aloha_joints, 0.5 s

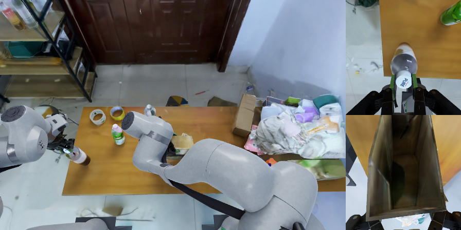R joints 45 7 4 -117 -24 101 -38, 383 -58 235, 6 -51 -86, 99 12 0, 78. L joints 3 -31 12 -153 7 122 6, 354 449 252, 0 0 -100, 8 -100 0, 30. Camera 64 -24 1108, 48 -2 -88, -2 -100 2
[0.061, -0.534, 0.213, -2.662, 0.124, 2.125, 0.111, 0.35, 0.792, 0.117, 0.063, -2.048, -0.413, 1.765, -0.663, 0.89]

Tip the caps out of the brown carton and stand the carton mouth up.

[0.061, -0.534, 0.213, -2.662, 0.124, 2.125, 0.111, 0.22, 0.788, 0.042, 0.102, -2.133, -0.190, 2.013, -0.717, 0.69]
